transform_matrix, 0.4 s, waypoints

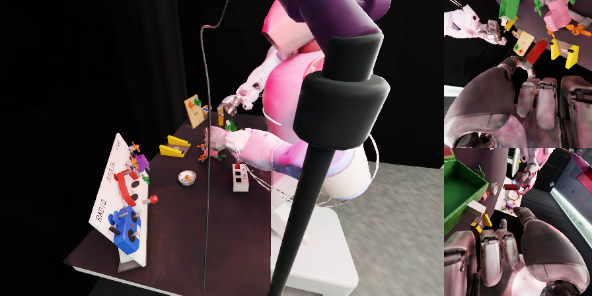R 357 -139 176, 4 95 -32, -84 21 50, 30, tips -52 -69 199, -48 -107 199, -28 -75 101, -8 -76 93, 11 -84 84. L 378 84 175, 20 -84 -51, 97 24 -2, 15, tips -44 83 192, -44 106 191, -28 79 96, -7 80 91, 13 87 82. Camera 236 816 597, 12 -82 -55, -99 -15 0
right matrix: -0.538 -0.842 0.045 0.357 -0.246 0.208 0.947 -0.139 -0.806 0.498 -0.319 0.176; gripper: 0.030; thumb: -0.052 -0.069 0.199; index: -0.048 -0.107 0.199; middle: -0.028 -0.075 0.101; ring: -0.008 -0.076 0.093; little: 0.011 -0.084 0.084
left matrix: -0.141 0.970 0.197 0.378 0.492 0.241 -0.837 0.084 -0.859 -0.021 -0.511 0.175; gripper: 0.015; thumb: -0.044 0.083 0.192; index: -0.044 0.106 0.191; middle: -0.028 0.079 0.096; ring: -0.007 0.080 0.091; little: 0.013 0.087 0.082

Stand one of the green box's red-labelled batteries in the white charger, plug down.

right matrix: -0.221 -0.975 -0.036 0.300 -0.593 0.105 0.798 -0.150 -0.774 0.198 -0.601 0.157; gripper: 0.032; index: -0.048 -0.106 0.199; middle: -0.028 -0.074 0.101
left matrix: -0.055 0.993 0.103 0.324 0.701 0.112 -0.705 0.129 -0.711 0.034 -0.702 0.150; gripper: 0.006
